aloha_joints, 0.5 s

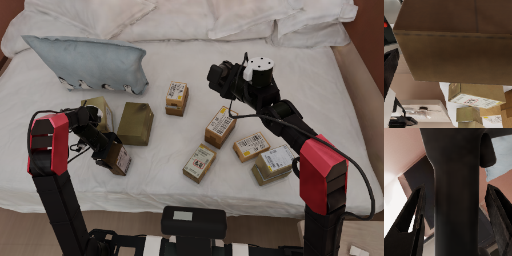R joints 29 119 -113 7 2 123, 507 -48 430, 81 51 -27, -50 37 -79, 44. L joints 9 123 -82 51 -17 -74, 334 337 135, -4 -29 -95, 100 -10 -2, 100. Camera 3 -6 919, 52 6 -85, 8 -100 -2
[0.164, 2.138, -1.423, 0.895, -0.298, -1.299, 0.99, 0.513, 2.079, -1.973, 0.124, 0.044, 2.139, 0.44]

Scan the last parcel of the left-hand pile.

[-0.068, 2.042, -1.474, 0.968, 0.071, -1.489, 1.00, 0.513, 2.079, -1.973, 0.124, 0.044, 2.139, 0.00]
